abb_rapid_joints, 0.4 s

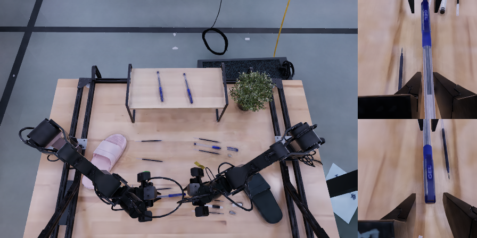R joints 27 113 59 7 15 16, -173 -15 43, -6 70 -71, 100 9 0, 26. L joints -36 104 50 -2 -27 -34, -182 91 48, 6 -68 -73, -100 -9 1, 9. Camera -300 20 1051, 41 -1 -91, 0 -100 1
T_ROB_R: MoveAbsJ [27.0,113.0,58.6,6.7,15.0,15.7], vmax, fine, tool0;
T_ROB_R: g_MoveTo 25.5;
T_ROB_L: MoveAbsJ [-36.2,104.2,49.9,-1.7,-27.0,-34.5], vmax, fine, tool0;
T_ROB_L: g_MoveTo 9.3;

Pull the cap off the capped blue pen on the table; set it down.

T_ROB_R: MoveAbsJ [26.4,115.4,61.4,6.7,14.7,15.1], vmax, fine, tool0;
T_ROB_R: g_MoveTo 0.0;
T_ROB_L: g_MoveTo 0.0;
